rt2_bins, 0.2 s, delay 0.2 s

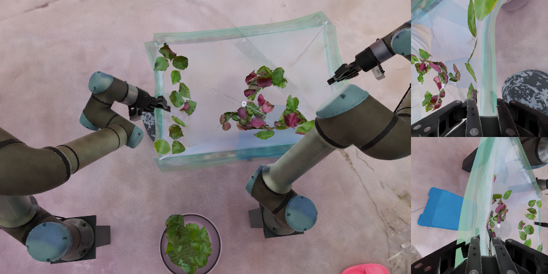R 488 -645 608, -17 60 -78, -12 77 62, 16. L 465 27 498, -4 -66 -75, 6 75 -66, 26. Camera 1 -8 1581, 29 -10 -95, -11 -99 8

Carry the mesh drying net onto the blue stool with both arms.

0 125 120 126 128 128 126 255 128 120 125 128 128 127 255
